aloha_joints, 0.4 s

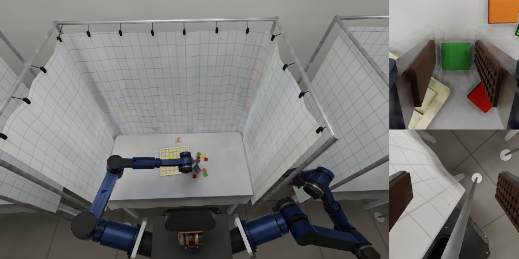R joints 63 -45 -148 -64 -126 -92, 234 -501 303, 28 1 -96, -64 -74 -20, 63. L joints -1 88 -71 -84 61 -36, 426 -40 25, 15 -20 -97, -78 -63 1, 32. Camera -118 -6 1337, 55 -2 -83, -4 -100 0
[-0.010, 1.533, -1.246, -1.468, 1.066, -0.625, 0.42, 1.096, -0.784, -2.585, -1.115, -2.199, -1.608, 0.83]

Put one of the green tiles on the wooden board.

[0.006, 1.546, -1.235, -1.452, 1.061, -0.629, 0.44, 1.096, -0.784, -2.585, -1.115, -2.199, -1.608, 0.84]
